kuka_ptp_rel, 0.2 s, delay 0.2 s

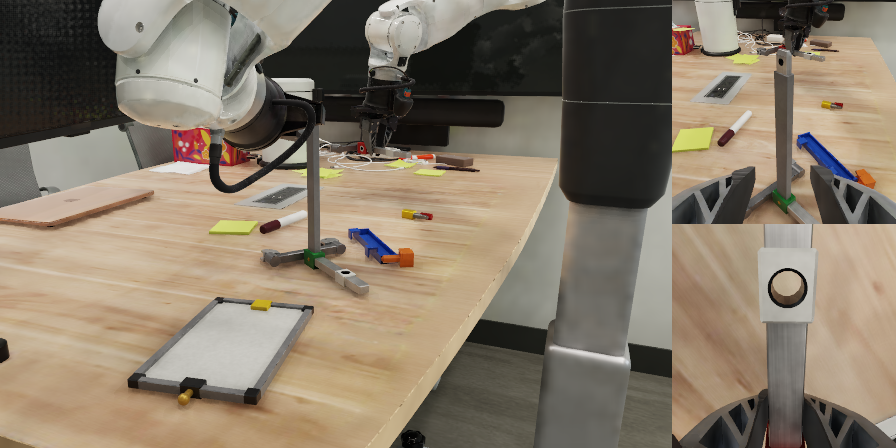R joints 14 -34 -31 -101 -13 -13 64, 444 -268 122, 16 -9 -98, 50 86 0, 16. L joints -47 -22 95 -79 -95 -41 -76, 351 313 216, 16 -92 -34, -98 -18 0, 30. Camera 28 880 294, 39 -88 -27, -91 -40 0

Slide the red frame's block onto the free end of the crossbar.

R: PTP_REL {A1 0.57, A2 -4.67, A3 2.25, A4 -1.79, A5 3.51, A6 6.15, A7 2.63}
R: GRIP(0.0)
L: GRIP(31.4)
